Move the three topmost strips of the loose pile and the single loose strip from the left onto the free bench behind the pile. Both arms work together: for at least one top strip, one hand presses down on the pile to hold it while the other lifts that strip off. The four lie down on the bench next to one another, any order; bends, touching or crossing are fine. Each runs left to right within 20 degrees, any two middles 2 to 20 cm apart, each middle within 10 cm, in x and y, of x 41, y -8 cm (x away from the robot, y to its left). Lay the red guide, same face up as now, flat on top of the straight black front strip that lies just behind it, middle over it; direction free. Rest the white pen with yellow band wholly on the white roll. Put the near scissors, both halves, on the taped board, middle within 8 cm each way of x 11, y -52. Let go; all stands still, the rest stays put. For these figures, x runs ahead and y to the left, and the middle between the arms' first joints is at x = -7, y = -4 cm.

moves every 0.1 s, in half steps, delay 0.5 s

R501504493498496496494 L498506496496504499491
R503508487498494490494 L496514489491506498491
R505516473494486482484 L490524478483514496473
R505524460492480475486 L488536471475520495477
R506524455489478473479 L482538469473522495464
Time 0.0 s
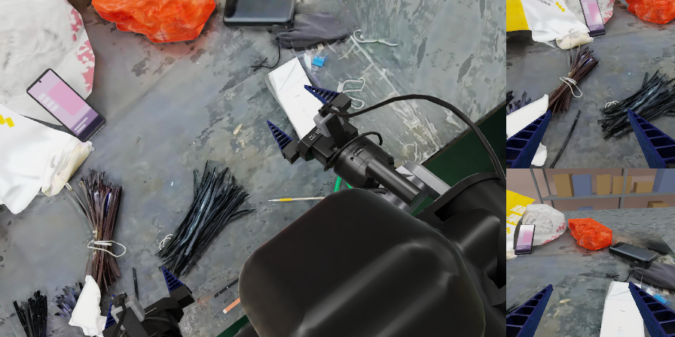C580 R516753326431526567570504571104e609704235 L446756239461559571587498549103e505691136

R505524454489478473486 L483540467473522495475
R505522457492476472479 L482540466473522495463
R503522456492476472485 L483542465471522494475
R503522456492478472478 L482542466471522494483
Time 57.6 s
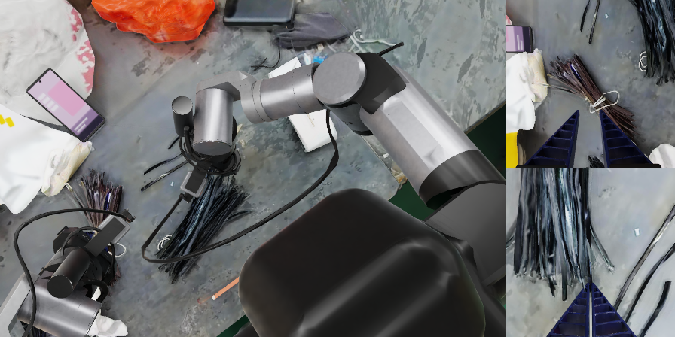C580 R477791298489597478410500544005e537682308 L426761259498592540570529435029e417665175

R496468499
R497484500
R496492499
R496496499
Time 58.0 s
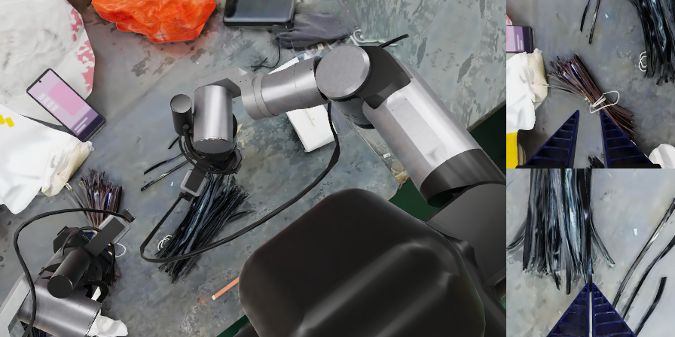C580 R477785298490597478410501544005e538679310 L426761259498592540570529435029e417665175

R497496500
R496498502
R496498502
hold
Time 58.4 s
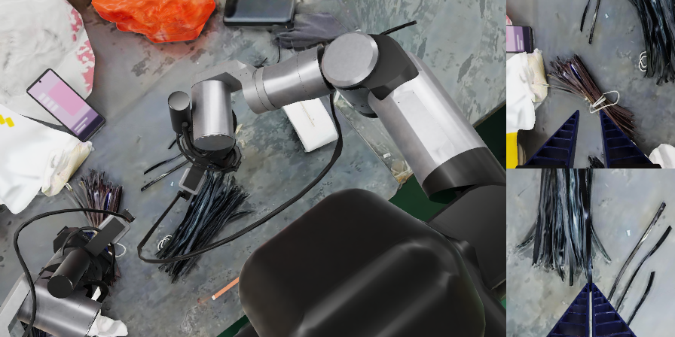C580 R477781298490597478410501543005e539676312 L426761259498592540570529435029e417665175

hold
hold
hold
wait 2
R501500514502506501495
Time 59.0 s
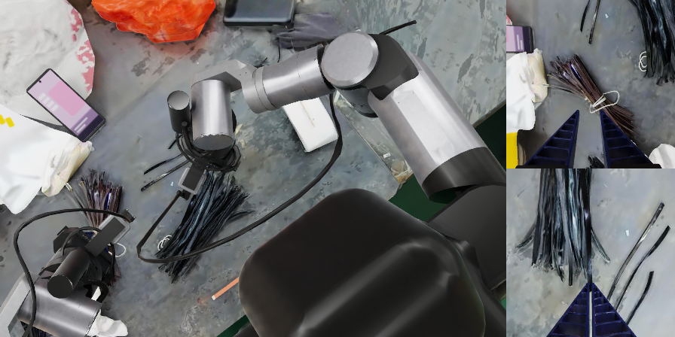C580 R477781298490597478410500543005e540676312 L426761259498592540570529435029e417665175

R502502528503510505495
R504504554506518508495
R508508565506522508495
R510506556505518507495
R509506557505520507495
R507506566506524508495
R507508563506522505495
R508508565505522507495
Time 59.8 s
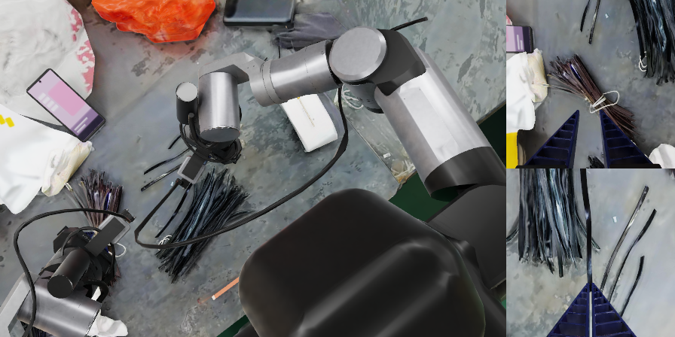C580 R476781307482597483416494553005e543676314 L426761259498592540570529435029e417665175

R507506569507524511495
R512506566508522506495
R509508555506518505495
R504510551505516507495
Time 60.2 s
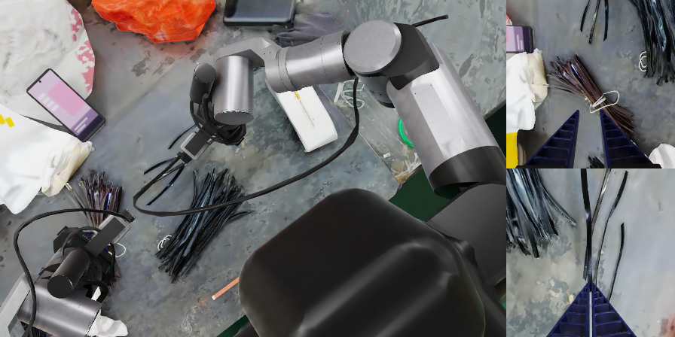C580 R478782320476597490425488565005e548676316 L426761259498592540570529435029e417665175

R508510546503516505495
R507508535503512503495
R505514522503508503495
R502520513
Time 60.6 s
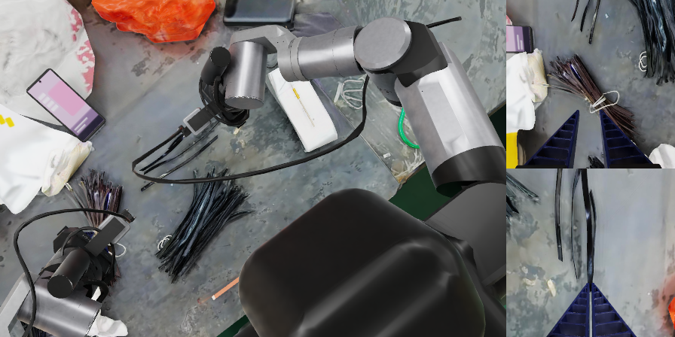C580 R478783332469595498436480575005e550677317 L426761259498592540570529435029e417665175

R505520507500504500495
R504516508
R502514507
R503514503
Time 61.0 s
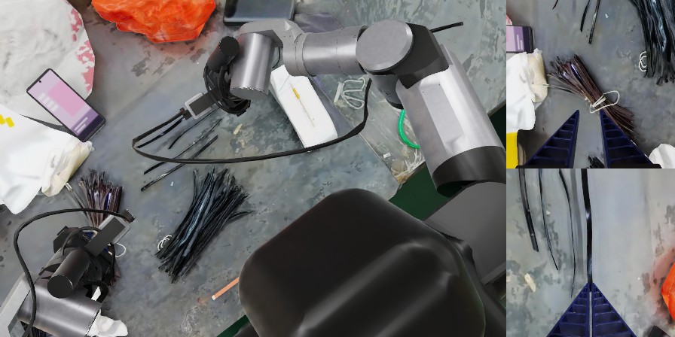C580 R479785339466594504444476579005e551678316 L426761259498592540570529435029e417665175

R502516501
R501514498
R503508500
R503504500
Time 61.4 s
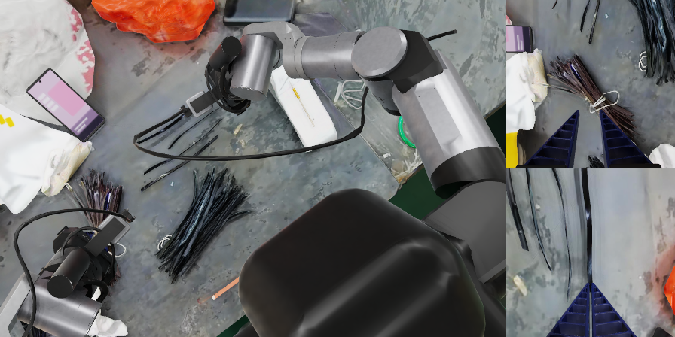C580 R479788341466594504445476580005e550681315 L426761259498592540570529435029e417665175

R503502500500502500514
R503502500500502500509
R501502498500500500506
hold
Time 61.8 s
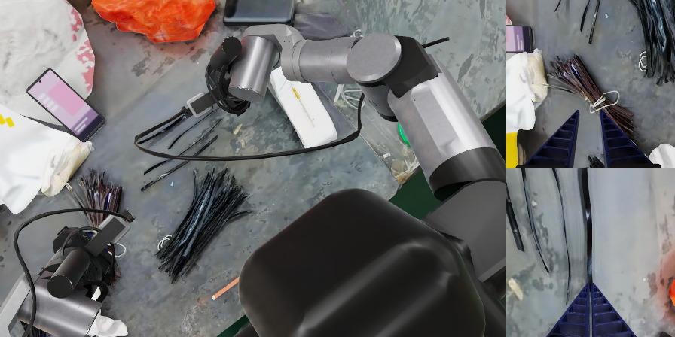C580 R479790341466594504445476580005e549682313 L426761259498592540570529435029e417665175

hold
hold
hold
hold
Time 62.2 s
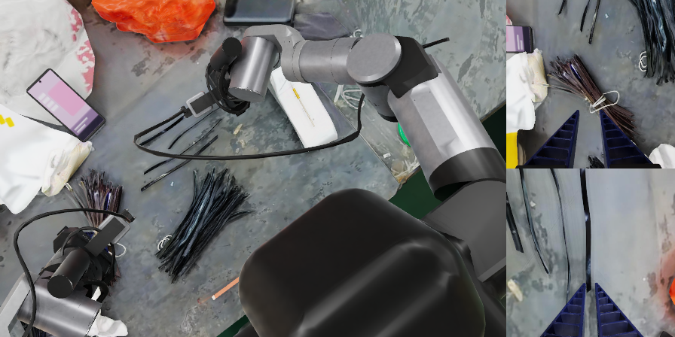C580 R479790341465594505445476580015e549682313 L426761259498592540570529435029e417665175

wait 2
R501472498
R503444497
R499408489502498501516
R501390474499498502516
R501390464499496502519
R503398463502496501511
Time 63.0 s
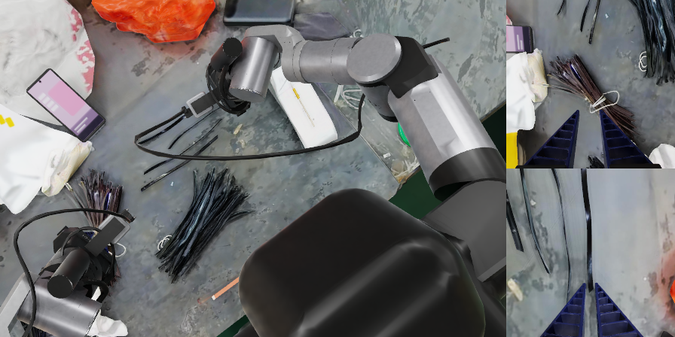C580 R480789341466594505446477581015e551680315 L426761259498592540570529435029e417665175

R500426469502496501506
R498450480e519482506
R501478490e512498502
R498492496
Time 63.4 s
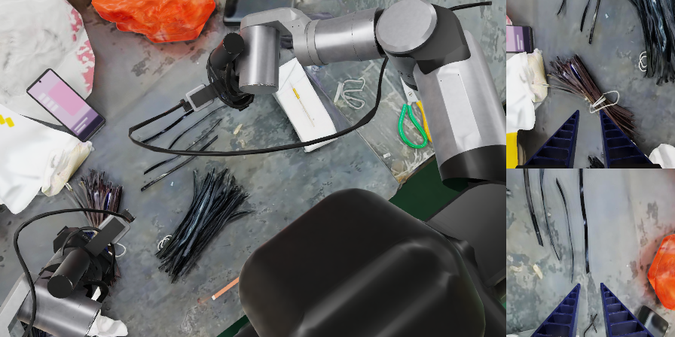C580 R481769338466594505447476581034e558668322 L426761259498592540570529435029e417665175

hold
hold
hold
hold
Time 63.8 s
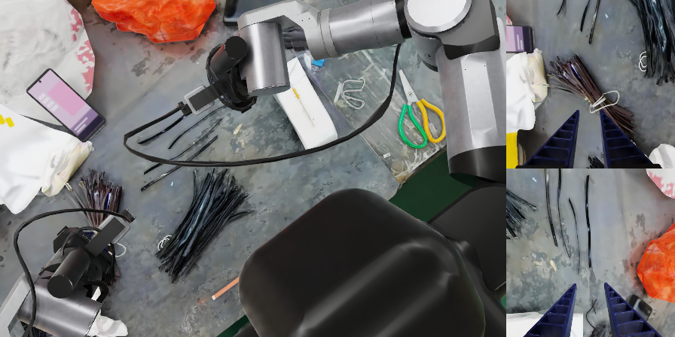C580 R482758334465594505446475580039e562661324 L426761259498592540570529435029e417665175

hold
hold
hold
hold
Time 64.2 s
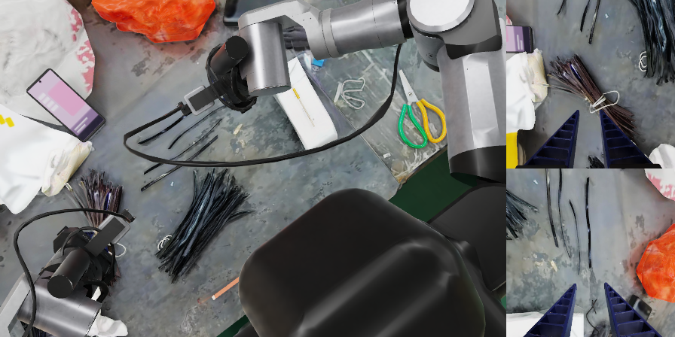C580 R482758333465594505446476580039e563661324 L426761259498592540570529435029e417665175

hold
hold
hold
hold
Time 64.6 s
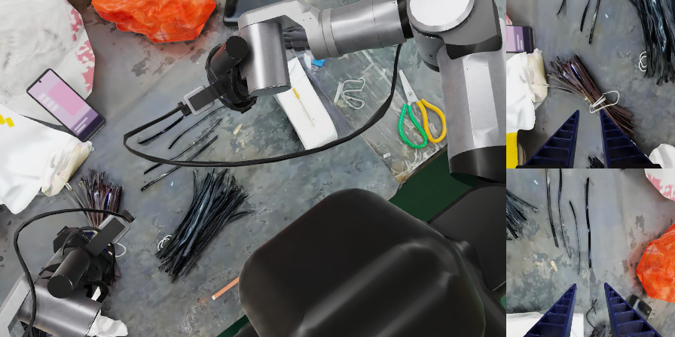C580 R482758333465594505446476580039e563661324 L426761259498592540570529435029e417665175

hold
hold
hold
hold
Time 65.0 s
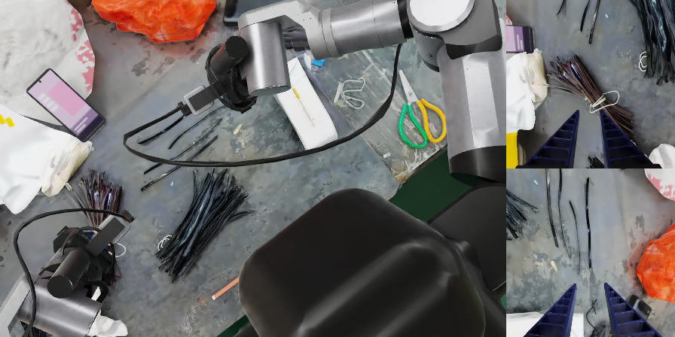C580 R482758333465594505446476580039e563661324 L426761259498592540570529435029e417665175

done
